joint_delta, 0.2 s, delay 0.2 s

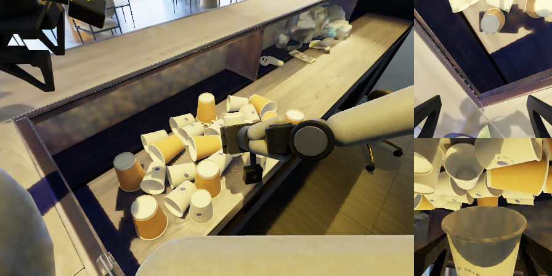R joints -86 41 -108 -119 -75 14 -46, 461 -22 173, 73 17 -66, -21 98 1, 67. L joints -78 101 -46 -137 9 40 -86, 384 315 416, 19 10 -98, -96 -19 -21, 89. Torso joints 640. Base. Camera 62 60 574, 70 0 -71, 0 -100 0

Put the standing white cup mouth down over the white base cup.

R541577426565318625665498 B500500500
